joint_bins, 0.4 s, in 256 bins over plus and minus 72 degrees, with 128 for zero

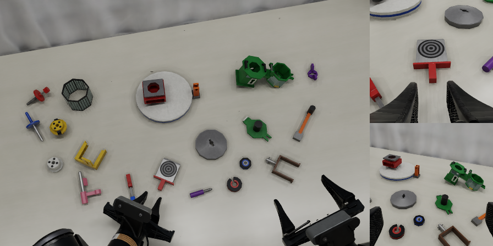R joints 13 2 0 -2 17 -5, 174 -250 187, 93 27 -24, 30 -95 12, 100. L joints -63 115 -17 -32 -63 -2, 239 56 41, 75 -44 -50, -51 -86 0, 29. Camera -6 9 986, 42 -5 -91, -13 -99 0

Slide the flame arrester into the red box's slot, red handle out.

128 128 128 128 128 128 255 129 130 125 129 129 129 70
